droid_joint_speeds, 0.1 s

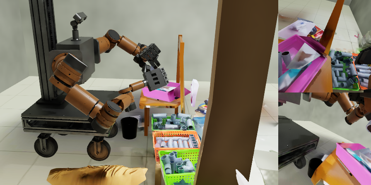R joints 143 -71 17 82 -56 -50 -8, 464 -16 449, -41 88 -24, -88 -30 38, 59, tips -96 -72 151, -109 -133 156, -85 -151 152, -37 -90 42, -19 -109 35. L joints -139 -63 -56 96 -93 -18 -106, 471 1 487, 49 -16 -86, 64 -60 48, 28, tips -97 75 148, -97 117 150, -62 118 142, -37 90 43, -18 109 35. Camera 568 -1835 973, -10 93 -34, 99 11 0

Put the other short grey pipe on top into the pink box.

[-0.01, 0.09, 0.03, 0.05, 0.00, 0.05, 0.02, 0.61, 0.000, 0.000, 0.000, 0.000, 0.000, 0.000, 0.000, 0.000, 0.000, 0.000, 0.000, 0.000, 0.000, 0.000, 0.000, -0.01, 0.03, -0.01, 0.01, -0.02, -0.02, 0.00, 0.82, 0.000, 0.000, 0.000, 0.000, 0.000, 0.000, 0.000, 0.000, 0.000, 0.000, 0.000, 0.000, 0.000, 0.000, 0.000]
